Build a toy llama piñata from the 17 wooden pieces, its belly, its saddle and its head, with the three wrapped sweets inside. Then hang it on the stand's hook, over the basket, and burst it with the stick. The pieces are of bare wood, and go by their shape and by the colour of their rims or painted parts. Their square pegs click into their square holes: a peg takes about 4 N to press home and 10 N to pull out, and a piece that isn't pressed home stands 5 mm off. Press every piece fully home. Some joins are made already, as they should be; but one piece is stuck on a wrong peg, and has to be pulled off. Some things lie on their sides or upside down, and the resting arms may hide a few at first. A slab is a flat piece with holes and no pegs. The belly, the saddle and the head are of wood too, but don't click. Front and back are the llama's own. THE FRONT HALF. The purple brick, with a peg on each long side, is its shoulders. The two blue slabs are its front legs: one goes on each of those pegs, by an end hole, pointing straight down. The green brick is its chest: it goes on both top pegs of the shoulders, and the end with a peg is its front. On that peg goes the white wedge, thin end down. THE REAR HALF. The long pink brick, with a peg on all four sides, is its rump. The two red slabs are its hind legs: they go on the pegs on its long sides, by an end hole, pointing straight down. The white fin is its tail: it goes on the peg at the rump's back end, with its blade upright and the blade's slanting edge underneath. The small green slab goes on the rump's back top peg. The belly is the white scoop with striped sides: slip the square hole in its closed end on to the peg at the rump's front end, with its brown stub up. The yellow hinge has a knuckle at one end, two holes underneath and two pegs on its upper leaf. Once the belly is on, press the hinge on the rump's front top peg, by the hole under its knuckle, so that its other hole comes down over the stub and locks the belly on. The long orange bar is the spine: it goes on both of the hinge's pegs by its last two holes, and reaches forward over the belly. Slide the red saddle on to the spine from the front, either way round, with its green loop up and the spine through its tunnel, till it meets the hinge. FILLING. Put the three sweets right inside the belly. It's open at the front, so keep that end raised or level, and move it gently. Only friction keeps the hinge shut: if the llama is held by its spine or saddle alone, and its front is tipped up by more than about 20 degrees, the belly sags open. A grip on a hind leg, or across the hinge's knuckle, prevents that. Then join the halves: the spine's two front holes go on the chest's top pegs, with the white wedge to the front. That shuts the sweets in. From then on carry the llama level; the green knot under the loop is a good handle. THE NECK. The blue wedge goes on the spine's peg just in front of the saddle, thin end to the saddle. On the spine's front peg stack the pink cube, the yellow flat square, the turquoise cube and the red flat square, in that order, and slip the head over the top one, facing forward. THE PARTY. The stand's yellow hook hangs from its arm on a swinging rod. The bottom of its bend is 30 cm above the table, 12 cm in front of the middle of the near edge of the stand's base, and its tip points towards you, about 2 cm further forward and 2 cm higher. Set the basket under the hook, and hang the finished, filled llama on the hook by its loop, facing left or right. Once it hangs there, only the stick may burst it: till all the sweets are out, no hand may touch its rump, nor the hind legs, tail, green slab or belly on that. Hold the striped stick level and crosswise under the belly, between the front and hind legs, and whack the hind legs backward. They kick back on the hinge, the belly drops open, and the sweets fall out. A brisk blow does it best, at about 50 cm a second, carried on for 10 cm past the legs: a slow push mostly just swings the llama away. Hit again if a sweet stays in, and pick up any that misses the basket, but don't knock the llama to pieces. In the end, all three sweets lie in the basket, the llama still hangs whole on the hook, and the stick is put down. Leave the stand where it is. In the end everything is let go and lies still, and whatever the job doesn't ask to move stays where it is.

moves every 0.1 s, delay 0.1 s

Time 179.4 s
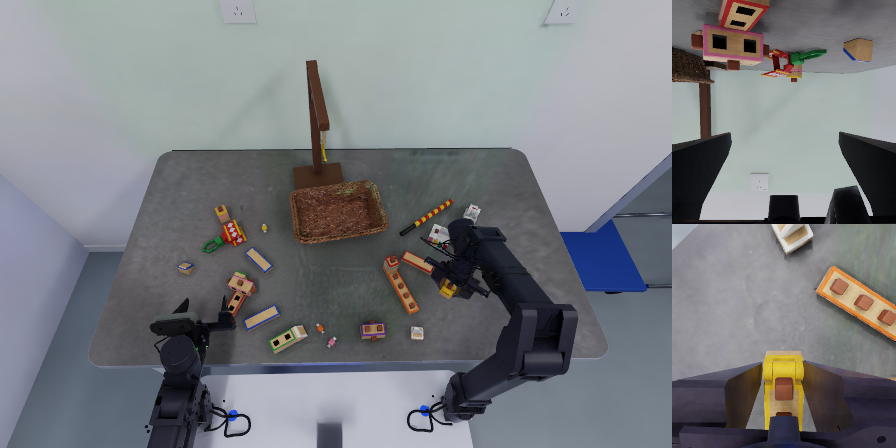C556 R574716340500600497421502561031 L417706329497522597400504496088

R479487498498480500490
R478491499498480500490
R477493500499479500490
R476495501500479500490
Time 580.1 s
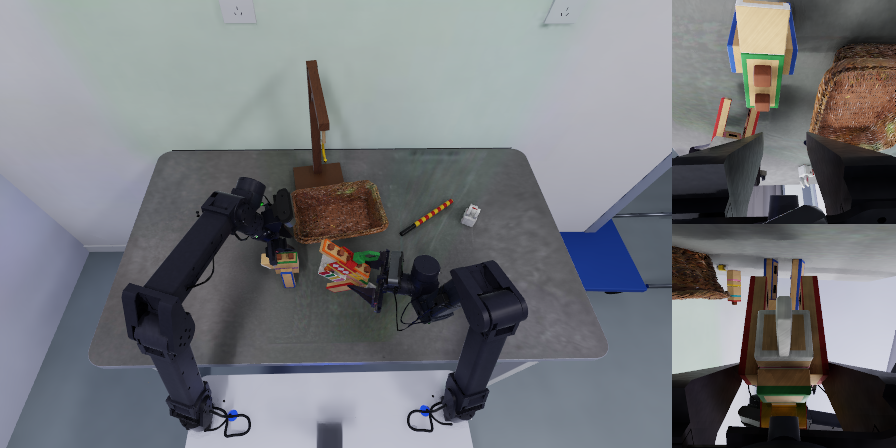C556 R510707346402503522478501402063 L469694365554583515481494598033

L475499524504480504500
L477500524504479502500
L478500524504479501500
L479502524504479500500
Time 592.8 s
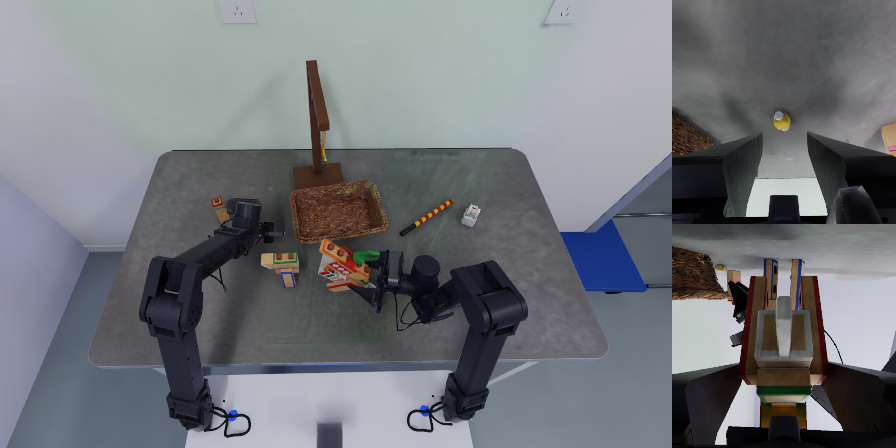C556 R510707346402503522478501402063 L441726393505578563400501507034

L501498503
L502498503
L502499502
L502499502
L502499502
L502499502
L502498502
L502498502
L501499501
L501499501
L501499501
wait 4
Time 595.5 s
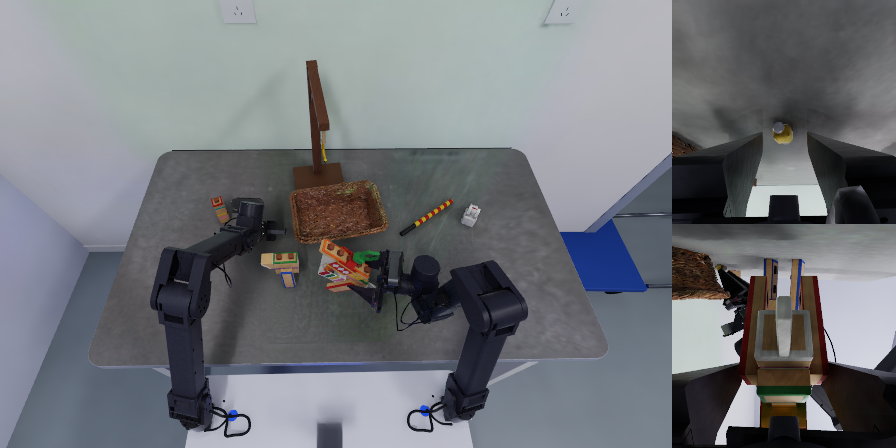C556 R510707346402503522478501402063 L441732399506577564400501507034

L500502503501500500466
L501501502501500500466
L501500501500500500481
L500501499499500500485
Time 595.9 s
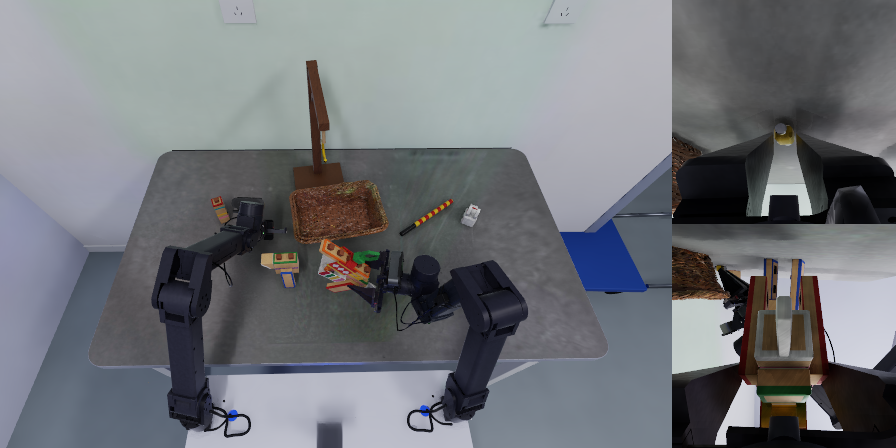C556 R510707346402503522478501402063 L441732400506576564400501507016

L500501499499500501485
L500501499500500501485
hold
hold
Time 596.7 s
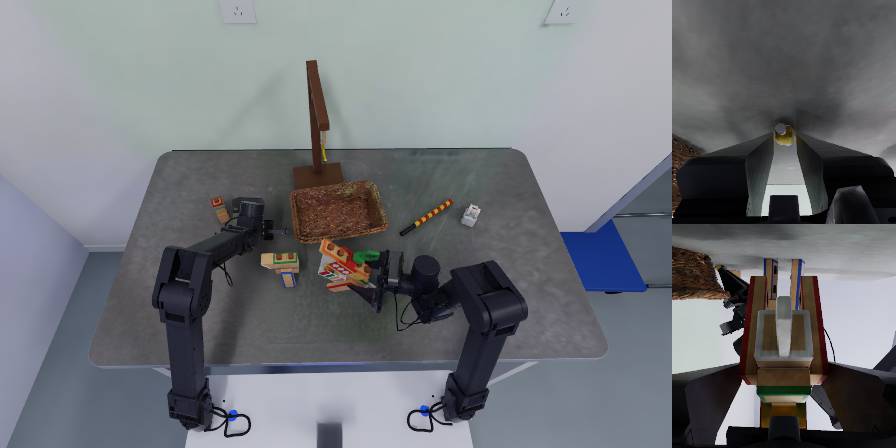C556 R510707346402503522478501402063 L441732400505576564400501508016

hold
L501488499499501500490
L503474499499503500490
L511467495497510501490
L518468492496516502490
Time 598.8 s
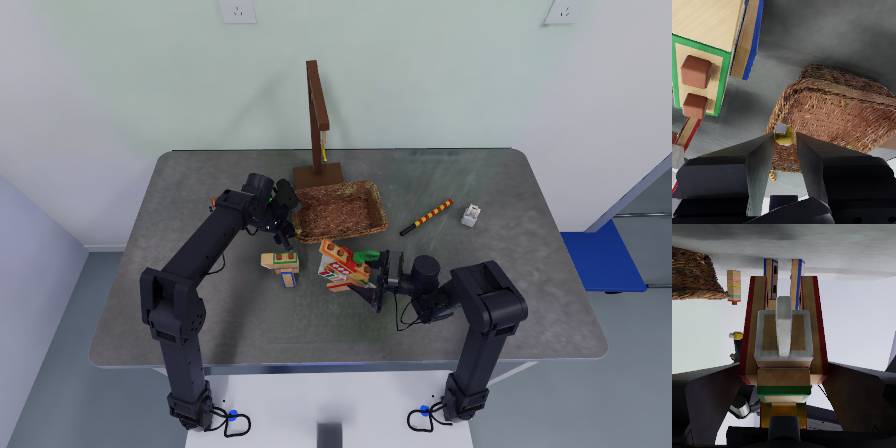C556 R510707346402503522478501402063 L471700376550584522460500592016

L518482469500522493490
L518482469500522493490
L517481469501522492490
L516481468501522491490
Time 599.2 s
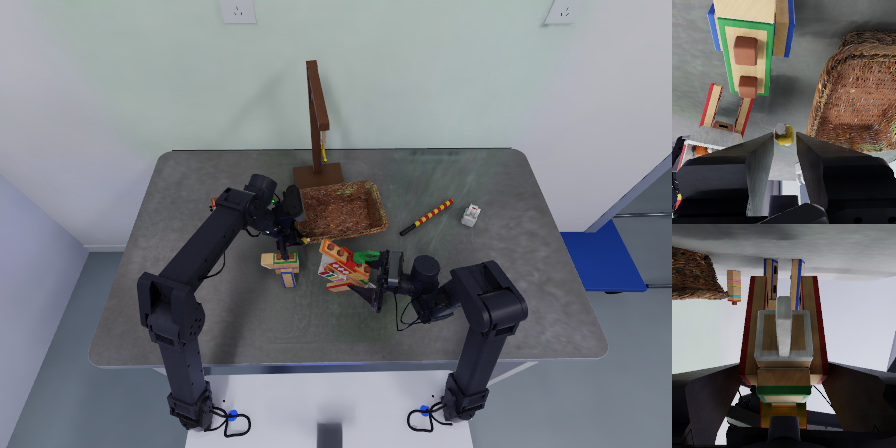C556 R510707346402503522478501402063 L477695367559580509486500599016

L516481469502521490490
L515483472501518491490
L512486477501514492490
L511493482500510494490
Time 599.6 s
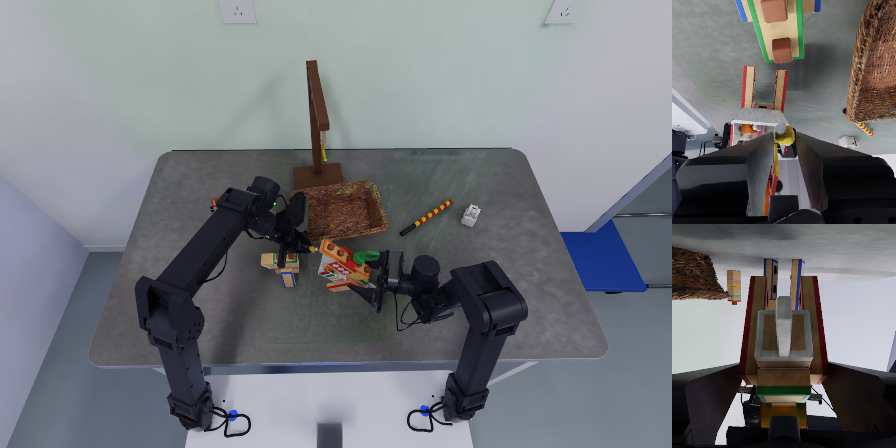C556 R510707346402503522478501402063 L483690358566575497509497600016

L512496486499507495490
L512499488499505495490
L511499490499504495490
L509498492499503496490
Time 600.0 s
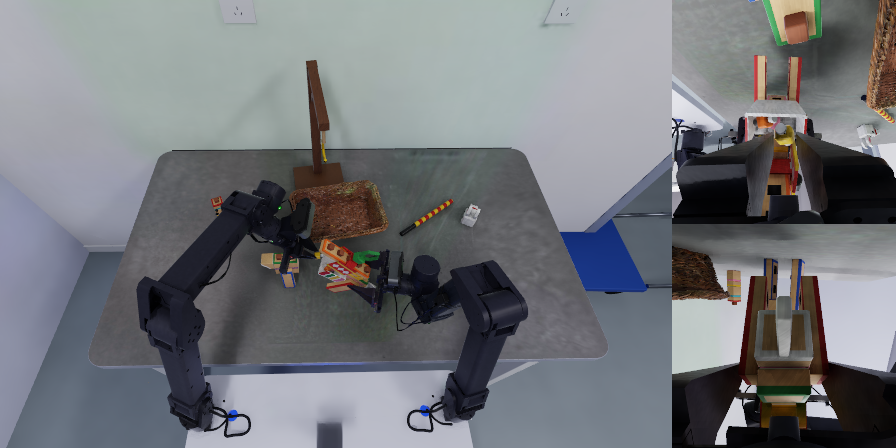C556 R510707346402503522478501402063 L487691354568573492517495598016

L509496492499503496490
L508496492499503496490
L508496492499503496490
L507496493498503496490
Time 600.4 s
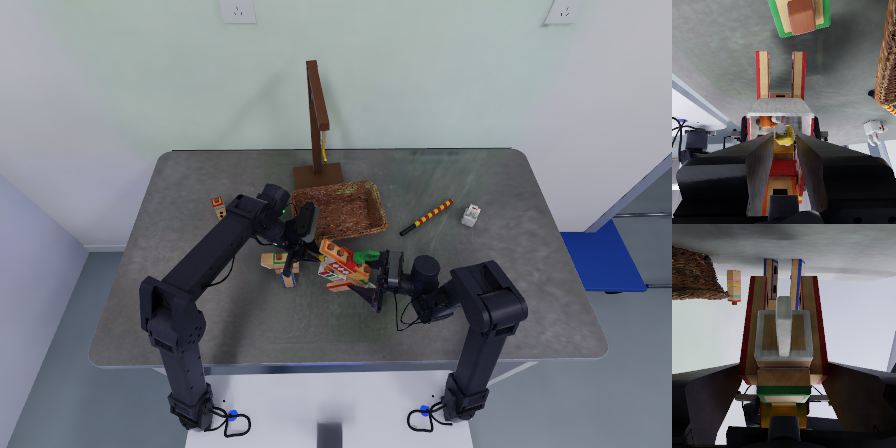C556 R510707346402503522478501402063 L489692353569572491520494598016

L504495494498502497490
L503495495498501497490
L502496496498501498490
L502496496498501498490
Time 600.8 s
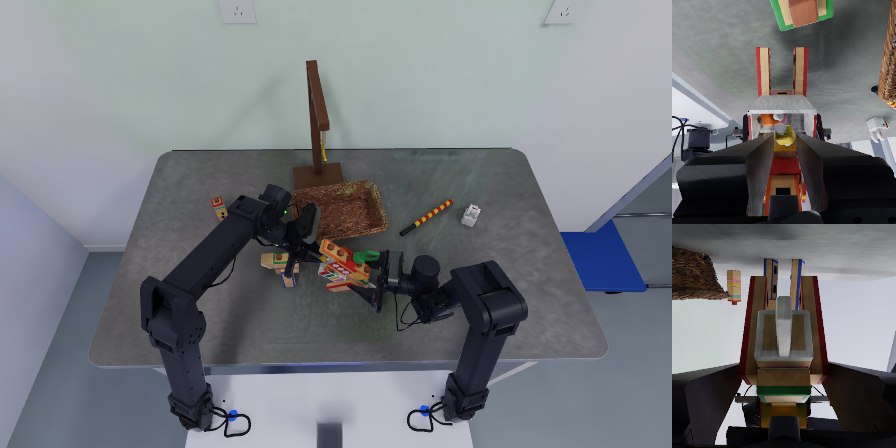C556 R510707346402503522478501402063 L490692352570571490521494598016

L502496496498501498490
L502496496498500498490
L502496496498500498490
L501496496
L501496497
L501496497
L501496497
L501496497
L501496497
L501496497
L501497497
L500499498
hold
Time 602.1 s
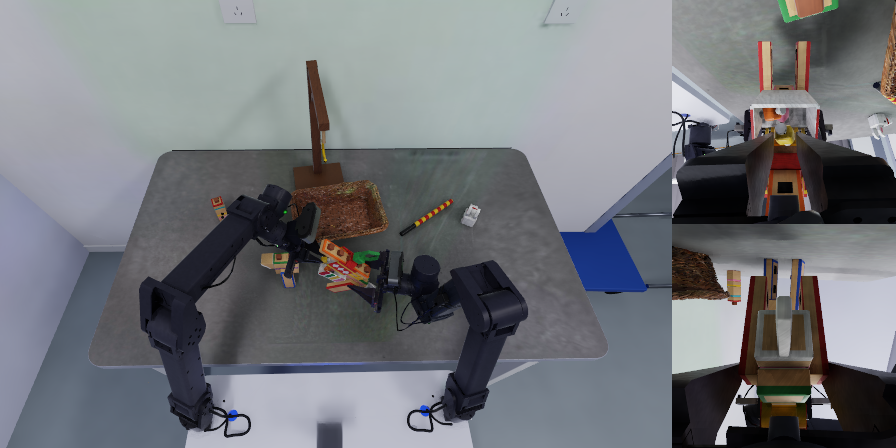C556 R510707346402503522478501402063 L491691352571570489521494598016

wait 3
L504504499499501499490
L508507500
L508507500
L507508501
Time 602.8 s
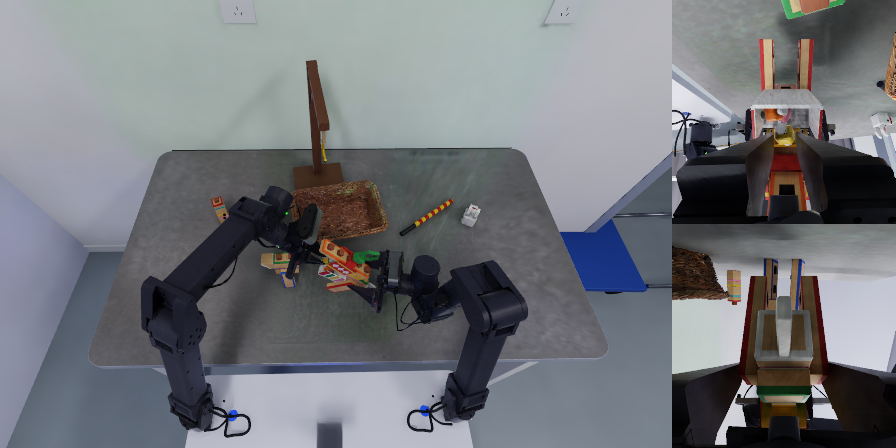C556 R510707346402503522478501402063 L492692351571569488522495597016

L506507501
L507508501
L505506501
L505507501
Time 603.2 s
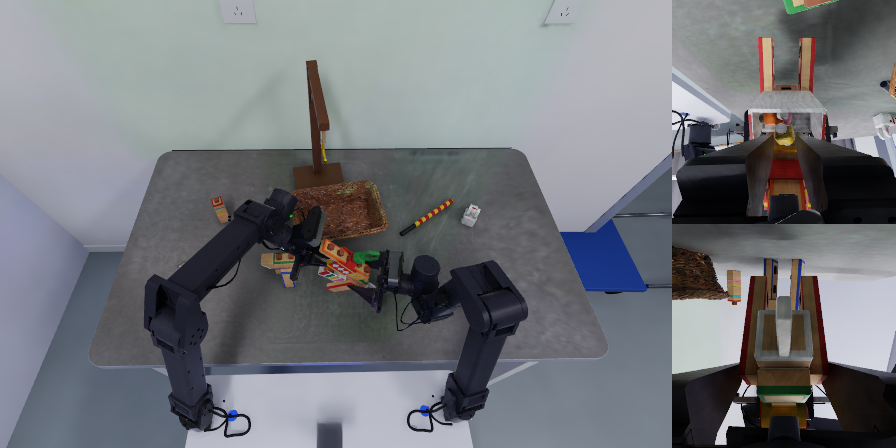C556 R510707346402503522478501402063 L494694351572568487522495597016

L505508501
L505508501
L503506502
L502504502
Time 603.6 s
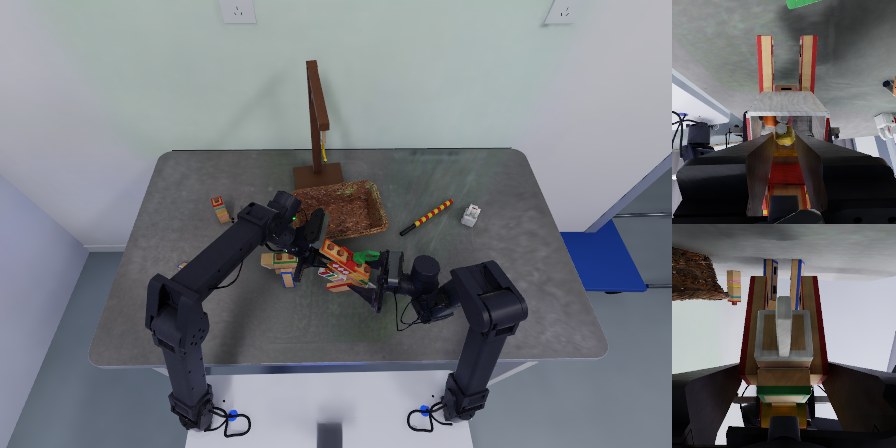C556 R510707346402503522478501402063 L496695350572568487522495597016

L500504502
L500505502
L500505502
L500505502
L500504501
L500504501
L500504501
L500504501
L500504501
L500504501
L500504501
L499504501
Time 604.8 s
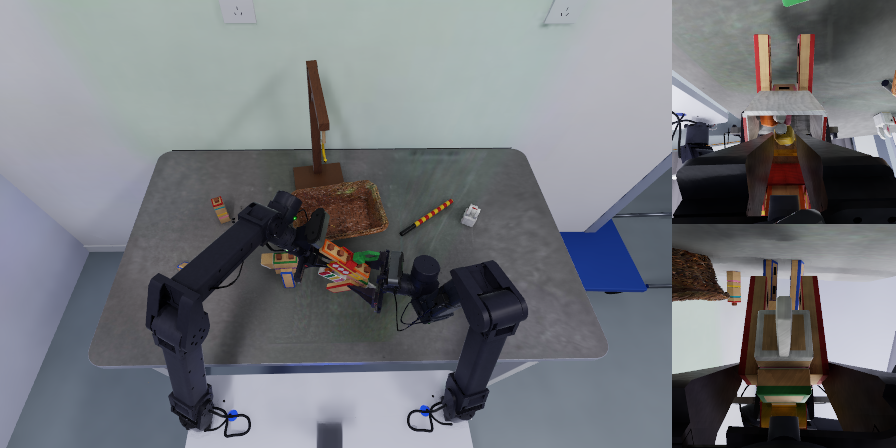C556 R510708346402503522479500402063 L496695351572568488522494597016

L499503501
L498503501
L498503500
L498503500
L499503500
L499503500
L498503500
L498503500
L498503500
L498503500500500502514
L498503499500500502509
L499503499500500501506
R500504499
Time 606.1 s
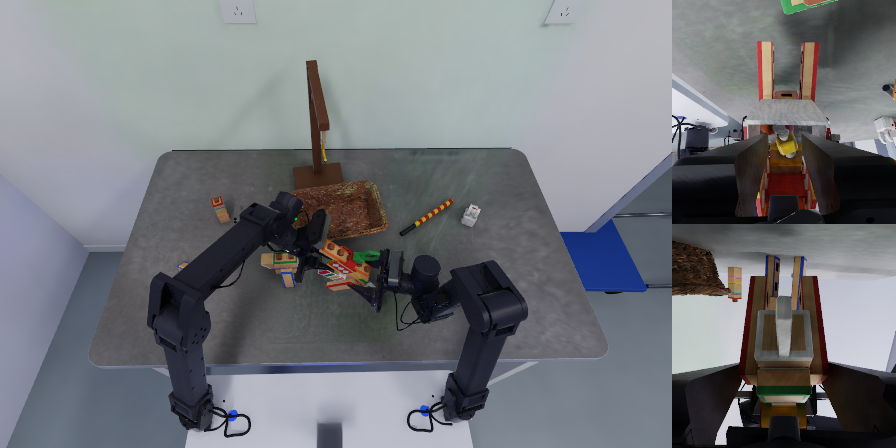C556 R510707347402502522478502402063 L496697351571569487522495597025

R501504499 L500498501
R500503499 L500497501
R499504502498499499490 L492490503
R499504505498498498490 L484483505
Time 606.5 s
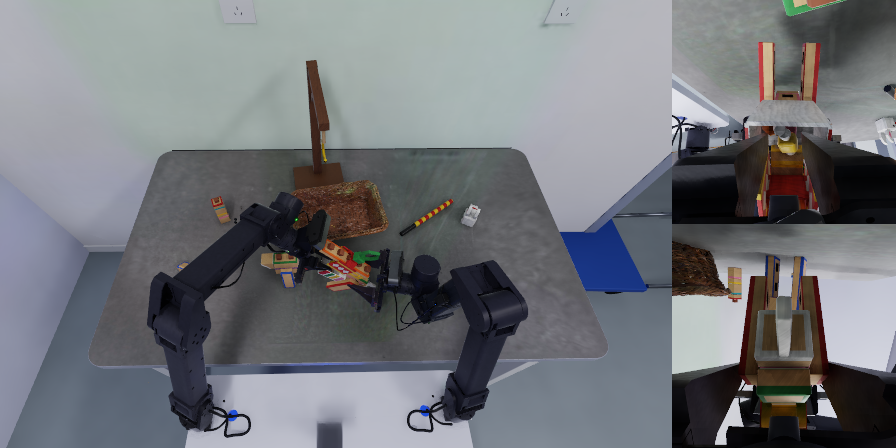C556 R510707347402502522478502402063 L496697351571569487522495597025

R499505508497498497490 L473481508501499501500
R499506508497498496490 L467482507500498502500
R499506506497499496490 L473486505500498501500
R499505505497499496490 L472492506501497502525
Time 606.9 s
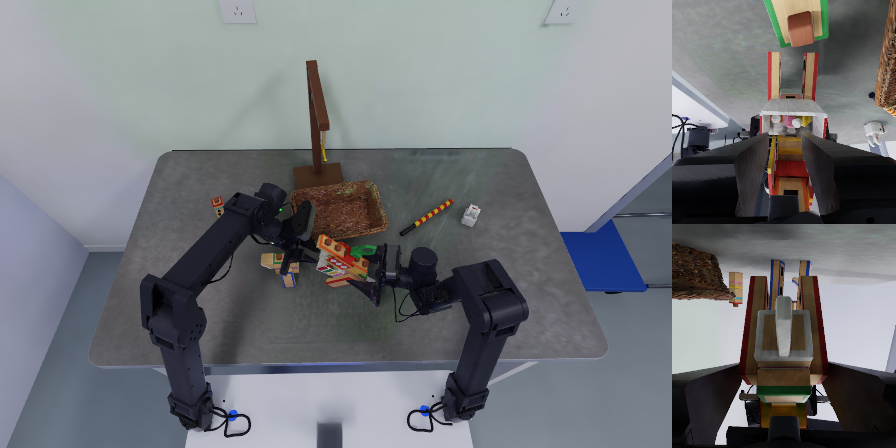C556 R509707350402506520480502402063 L486692354569571489519497598025

R500504506497498496490 L468496507501495504525
R500503506498498497490 L467496508502495505514
R500503505498498497490 L467499507501495505500
R500502504498498497490 L465501506501494506500
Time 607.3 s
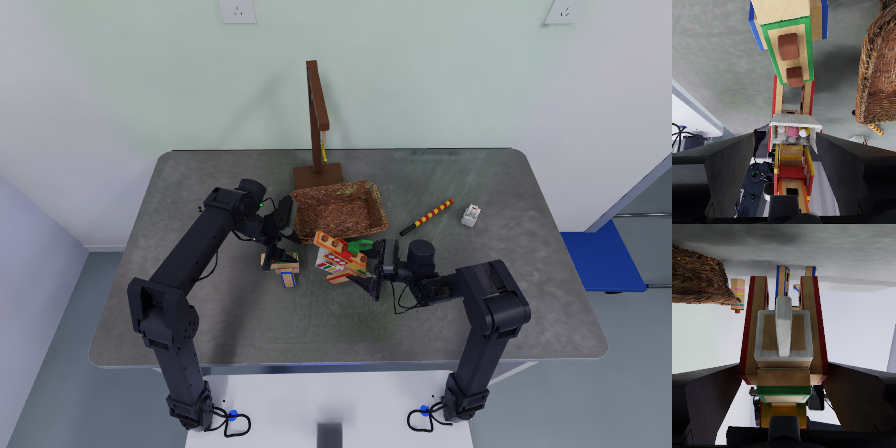C556 R509707353402510519481502402063 L474691357566575494512497599049

R500502503497497497490 L467502505501494506500
R500501503497497497490 L466502503500494506500
R500501502497497497490 L465503502499494506500
R500500501498497497490 L466503502500494505500
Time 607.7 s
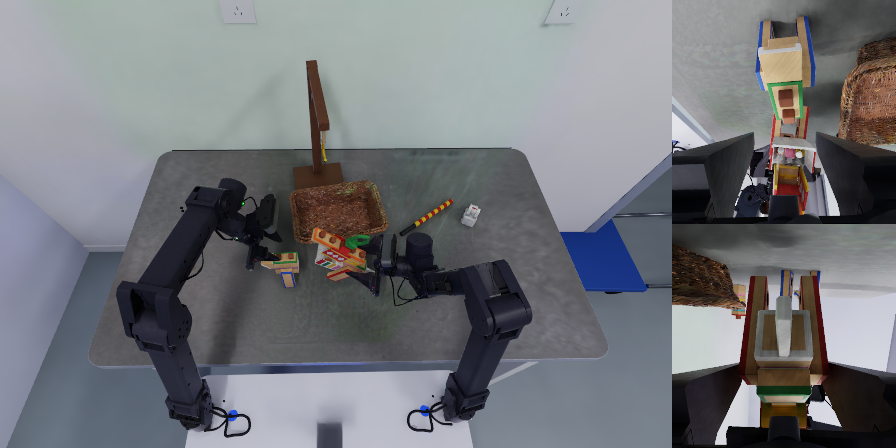C556 R509707356402514517483502401063 L461693359560580499504499600049

R501500501497496497490 L472511500500495505500
R501500502497496497490 L476518499499495505500
R501501500497497498490 L485513501500496504500
R500501498497496498490 L494502502
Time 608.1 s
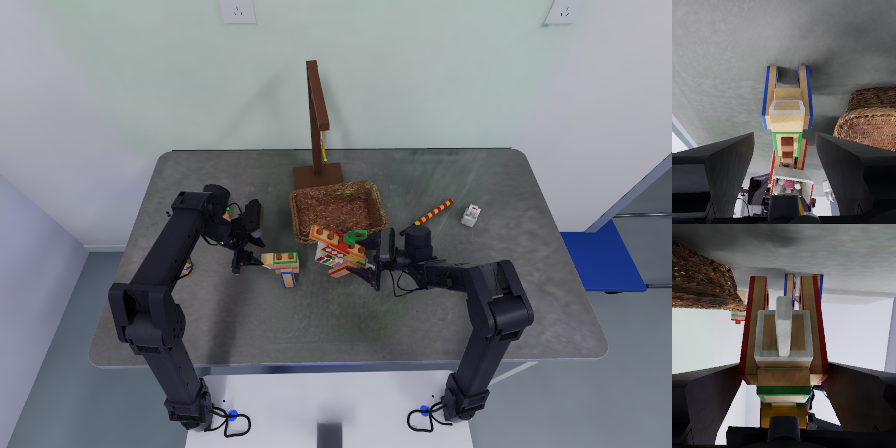C556 R509706358403518515485502401063 L451699358554584500496502600049

R501500499497495497490 L500496501
R502500500497494497490 L500496500
R502502498496494497490 L500496500
R502505496495493498490 L500496500
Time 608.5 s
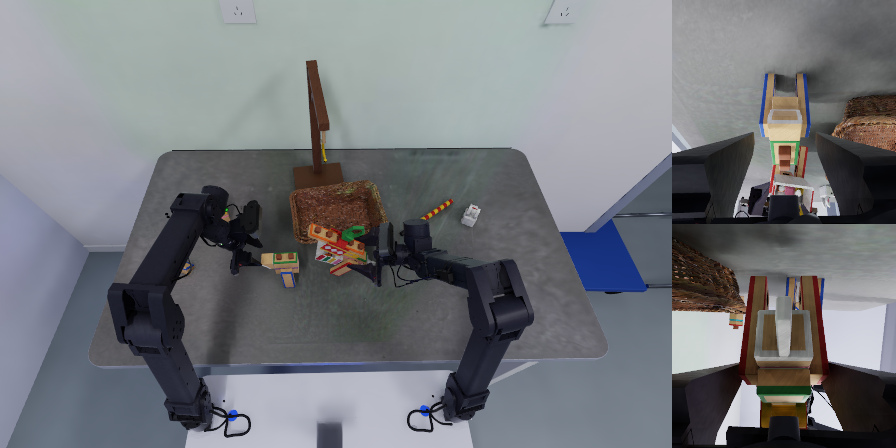C556 R509706360403523512489502401063 L450700359553585501495502600049

R502505495495493498490 L500496500
R502505495495492498490 L500496500
R502504494495492499490 L500496500
R498505492495491500490 L500497500
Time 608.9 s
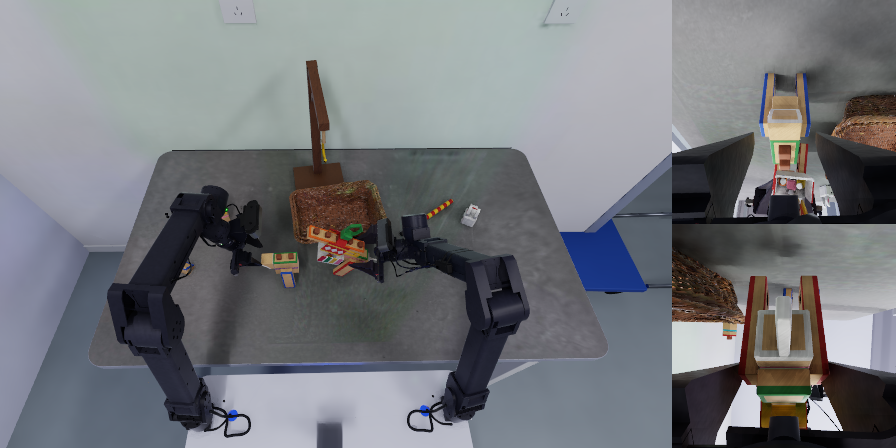C556 R510707362405529505495501400063 L450700359553585501495501600049

R493506491494491500490 L500498500
R489504491495493501490
R487501490496495502490
R488500493496497503490
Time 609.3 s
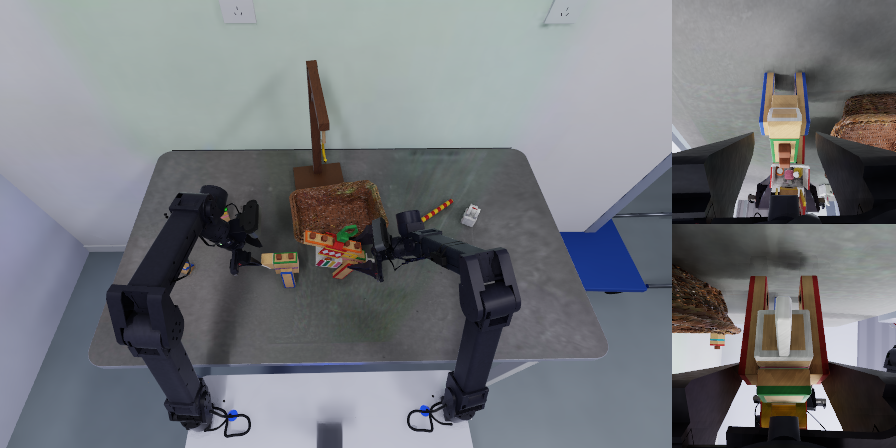C556 R508710361405532498502499400063 L450699359553585502495501600049

R491500495496498503490
R492501495496499502490
R492501494496499502490
R491502494496499502490
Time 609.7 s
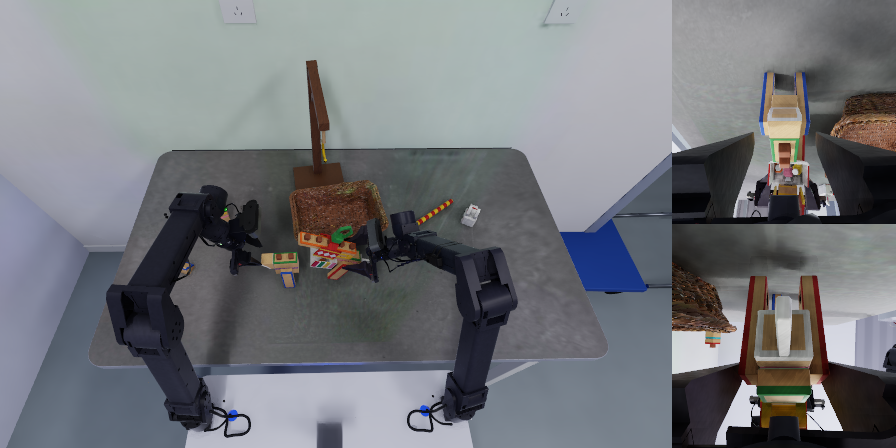C556 R504710361405531497502499400063 L450699359553585502495501600049

R494501495496499501490
R497501495496499501490
R500501495496499501490
R500501495496498501490
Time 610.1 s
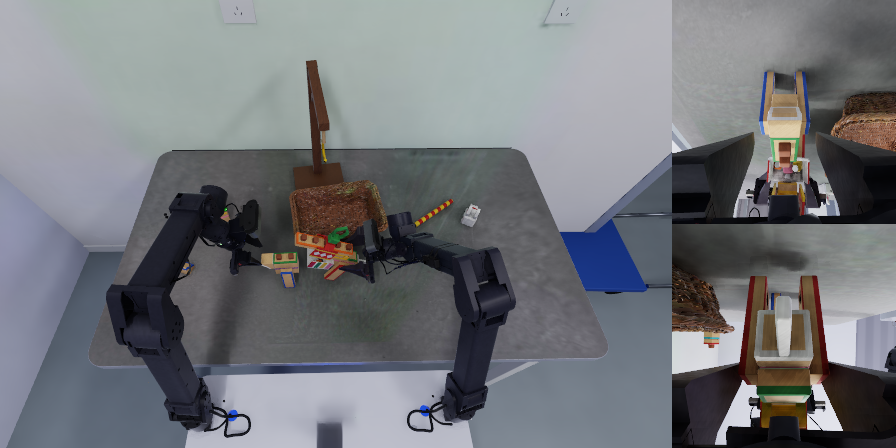C556 R502710361405531498502499400063 L450699359553585502495501600049

R500501495496498501490
R500501495496498501490
R500500495497499502490
R499500495497499502490
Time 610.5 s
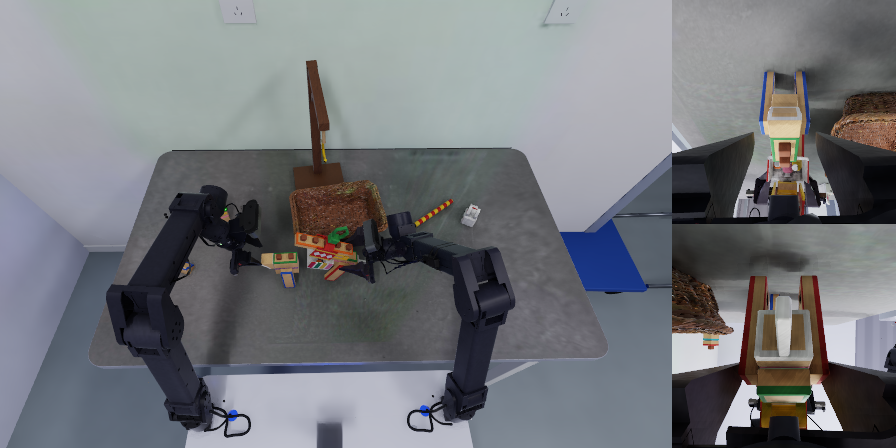C556 R502710361405531497502498400063 L450699359553585502495501600049

R499500495497498502490
R500499496496498501490
R500499495496498501490
R500500495496498502490
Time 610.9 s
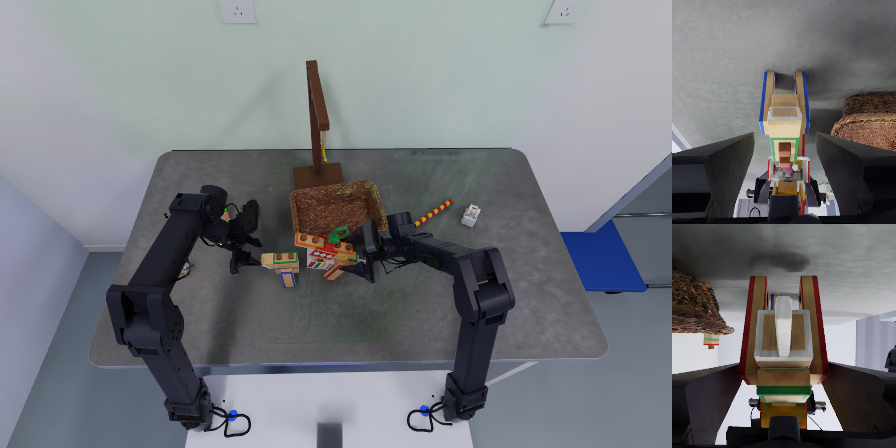C556 R502710361405531497502498400063 L450699359553585502495501600049

R500500495497499502490
R499500495497498502490
R499499495497498502490
R500499494496498502490
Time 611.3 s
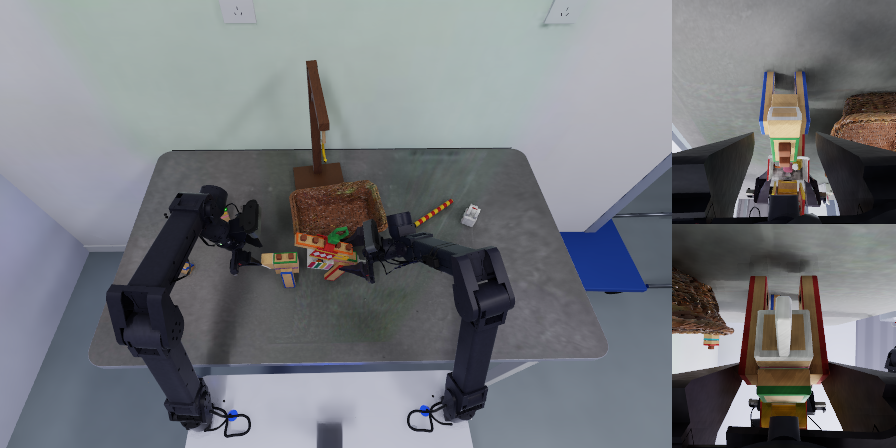C556 R502711361405531497502498400063 L450699359553585502495501600049

R500499494496498501490
R500499494497498502490
R500499495497499502490
R499499495497499502490
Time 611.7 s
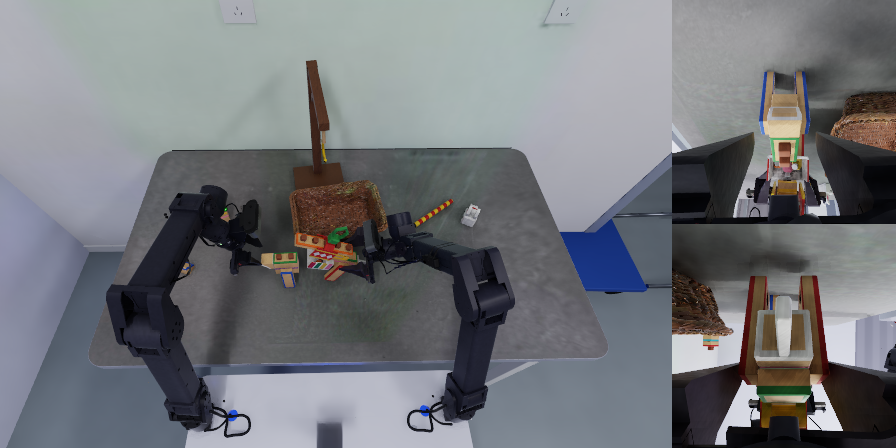C556 R502711361405531497502498400063 L450699359553585502495501600049

R499499495497498502490
R500498495497498501490
R500498495497498501490
R500499495497499502490
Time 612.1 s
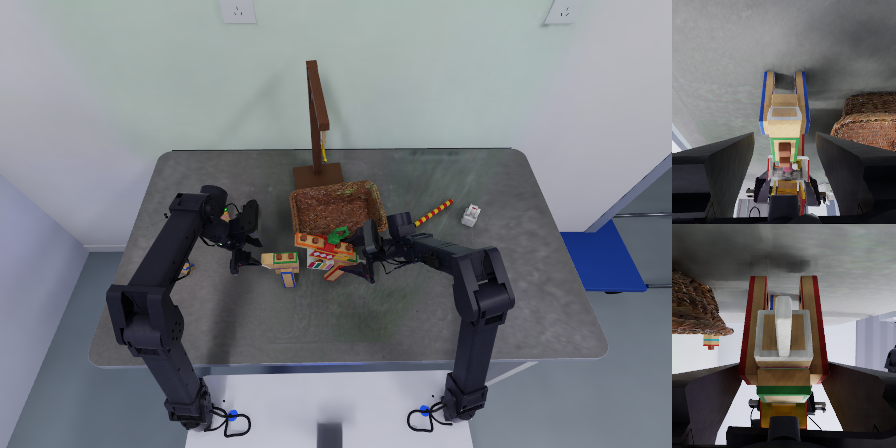C556 R502711361405531497502498400063 L450699359553585502495501600049

R500499495497499502490
R500499496497498502490
R500498495496498501490
R499498495496498501490
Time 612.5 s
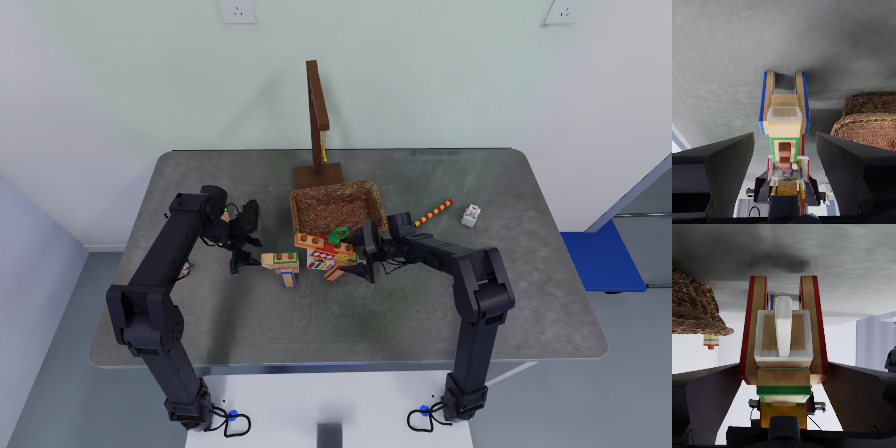C556 R502711361405531497502498400063 L450699359553585502495501600049

R499499495496498502490
R500499495497499502490
R500499495497499502490
R500500495497498502490
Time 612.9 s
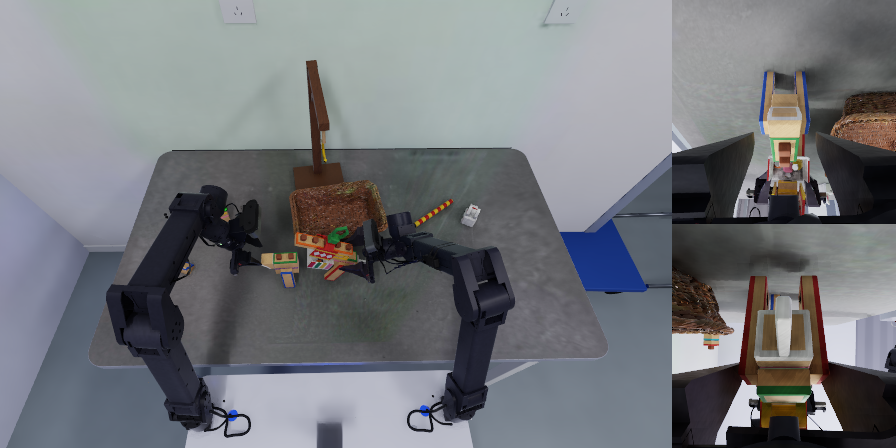C556 R502711361405531497502498400063 L450699359553585502495501600049

R500499495497498502490
R499499495497498502490
R499499495497498502490 L504506500
R500499495497498502490 L508511500
R500499495497498502490 L507510501
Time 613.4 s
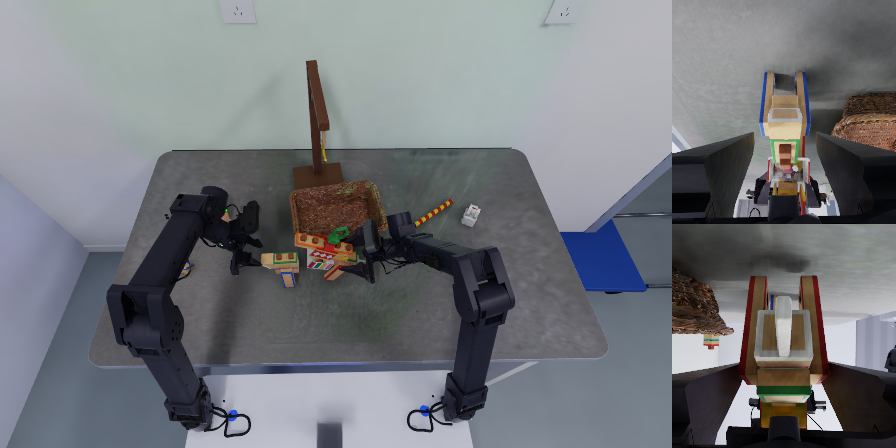C556 R502711361405531497502498400063 L450700358553585502495501600049

R499499495496498502490 L506508502
R499499495496498502490 L505508502
R500499495497498502490 L505509501
R500499494497498502490 L504509501
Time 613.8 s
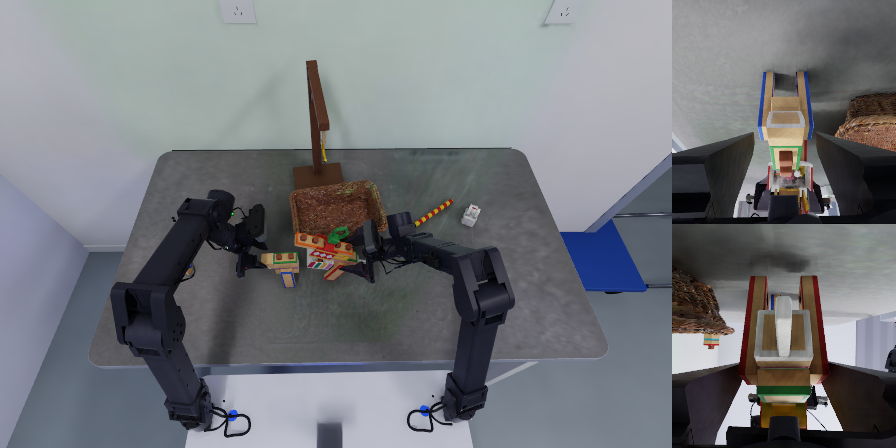C556 R502711361405531497502499400063 L453703358553584502496500600049

R499499494496498502490 L504509501
R499499494496498502490 L503507501
R500499494496498502490 L503507501
R500499494496498501490 L503507501
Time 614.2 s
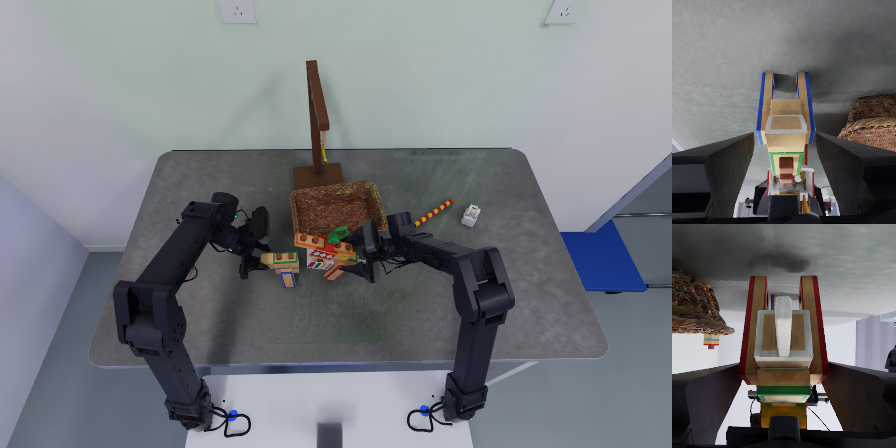C556 R502711361405531497502499400063 L454705359554584502495500600049

R500499494496498502490 L501505501499500501460
R500499495497499502490 L500504501500500501460
R499498495497499502490 L499503501500500501466
R499499495497498502490 L499502501500500501470
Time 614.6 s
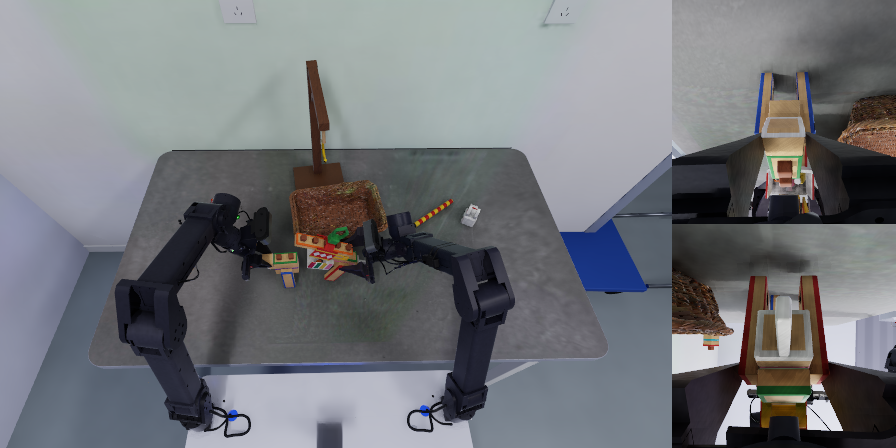C556 R502711361405531497502498400063 L455706359554584502496500600031

R500498495497498501490 L499502500500500501470
R500498495497498501490 L499502500499500501470
R500499495497498502490 L499502501
R500499496497499502490 L499502500
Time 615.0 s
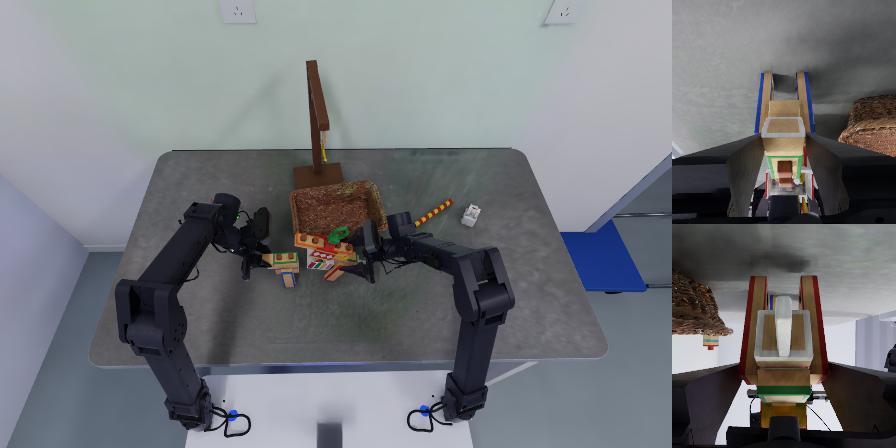C556 R502711361405531497503498400063 L455706359554584502496500600031

R499499495497499502490 L499502500
R500499495497498502490 L499502500
R500499495496498501490 L499502500
R500499495496498501490 L499502501
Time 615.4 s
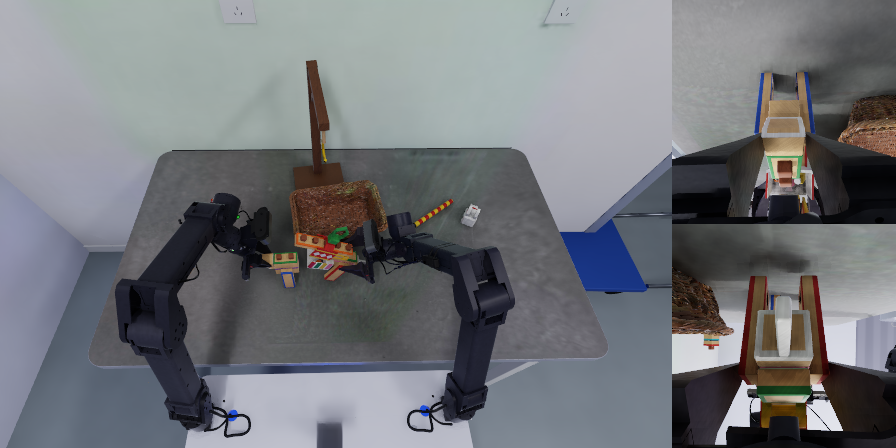C556 R502711361405531497502498400063 L455706359554584502496500600031

R500499495497499502490 L499502501
R500500495497499502490 L499502500
R499499495497498502490 L499502500
R499499495496498501490 L499502500
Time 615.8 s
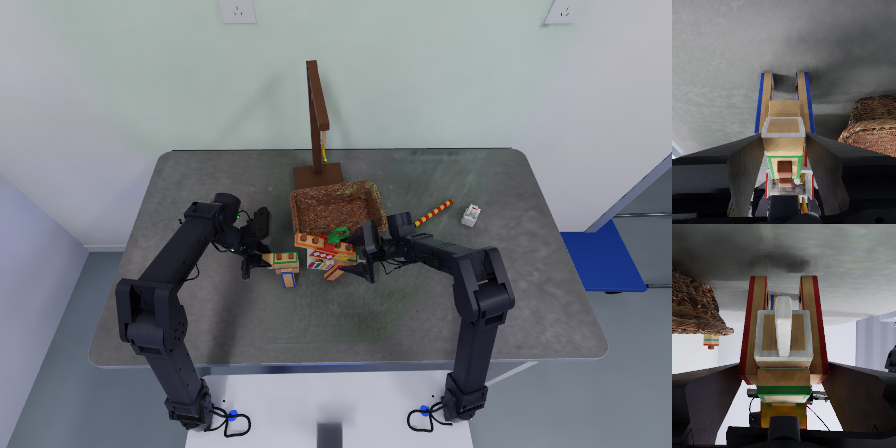C556 R502711361405531497502499400063 L455706359554584502496500600031

R500499495496498501490 L499502500
R500499495497499502490 L499502500
R500500495497499502490 L499502500
R500499495497498502490 L499502500
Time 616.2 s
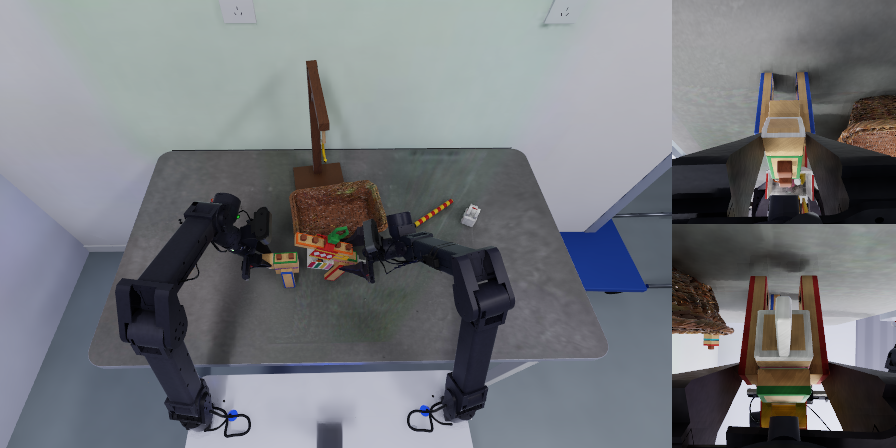C556 R502711361405531497502498400063 L455706359554584502496500600031

R500499495497498501490 L499502500
R500499495497498501490 L499502500
R500499495497498502490 L499502500
R499499495497499502490
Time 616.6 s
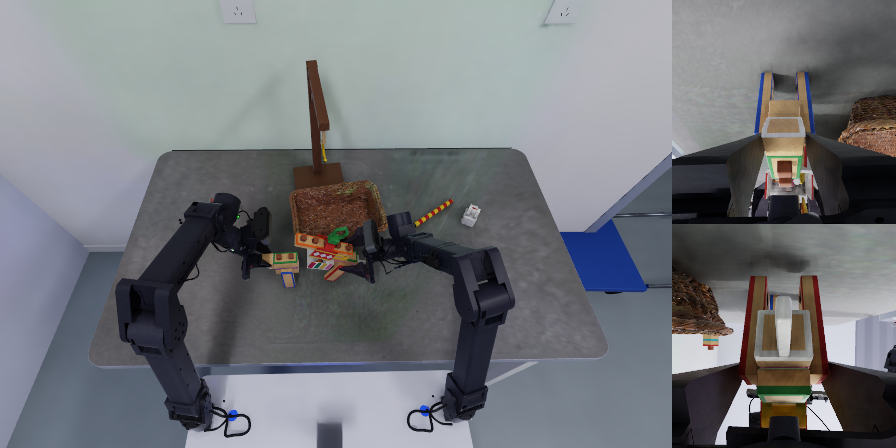C556 R502711361405531497503498400063 L455706359554584502496501600031

R499499495497499502490
R500499495496499502490
R500499495496498501490
R500499495496498501490
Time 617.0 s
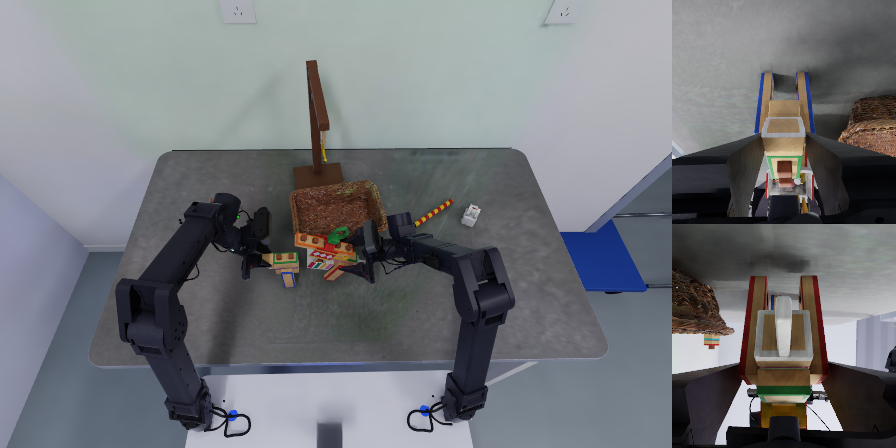C556 R502711361405531497502498400063 L455706359554584502496501600031

R500499495497498502490
R500499495497498502490
R499499495497498502490
R499499494497498502490
R500499495497499502490
R496499494496498499490
